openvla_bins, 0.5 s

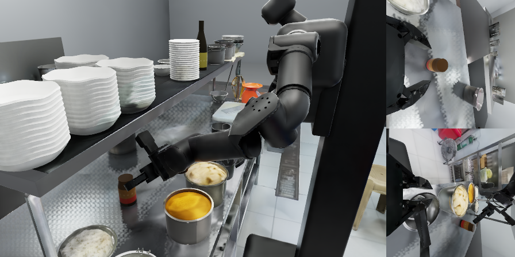R 181 159 1175, -45 80 -39, -84 -23 50, 29. L -217 202 981, -60 43 67, 59 -32 74, 98. Camera 701, 0 -92 -40

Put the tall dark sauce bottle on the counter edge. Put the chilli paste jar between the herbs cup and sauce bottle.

131 94 121 127 129 128 73 127 127 128 128 128 128 243
